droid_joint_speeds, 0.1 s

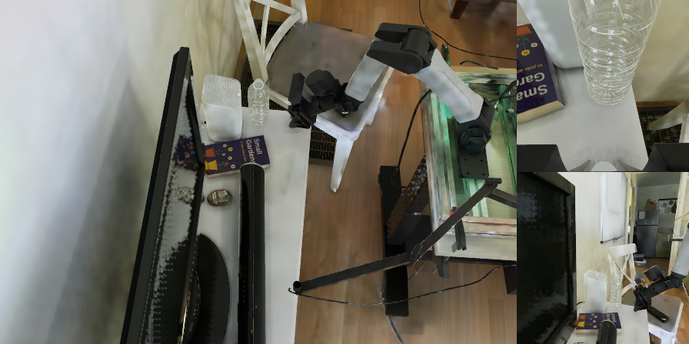R joints -20 144 64 38 -10 -8, 467 -141 28, 76 -8 -65, -12 -99 -1, 27. Camera 507 704 1321, 4 -46 -89, -100 -7 -1

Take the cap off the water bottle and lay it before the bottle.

[-0.01, 0.06, 0.03, 0.02, -0.01, 0.00, 0.66]
